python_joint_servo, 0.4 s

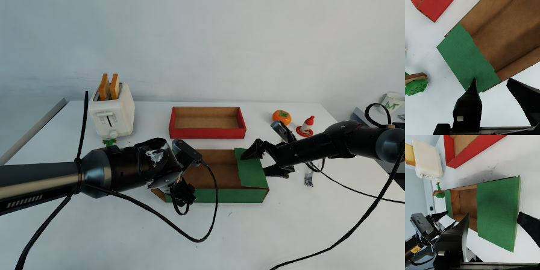R joints 3 94 -52 58 49 -30, 328 -139 105, 23 65 -72, -3 -74 -67, 99. L joints -47 90 -56 23 47 -24, 265 99 85, 35 2 -94, -58 -78 -23, 66. Camera 15 32 512, 73 -2 -68, -1 -100 2
right.servo_j([0.044, 1.633, -0.915, 1.020, 0.853, -0.529])
right.gripper.move(0.099)
left.servo_j([-0.814, 1.579, -0.978, 0.397, 0.829, -0.427])
left.gripper.move(0.066)

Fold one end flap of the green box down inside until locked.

right.servo_j([0.050, 1.628, -0.904, 1.053, 0.864, -0.550])
left.servo_j([-0.815, 1.589, -0.981, 0.392, 0.833, -0.428])
left.gripper.move(0.065)
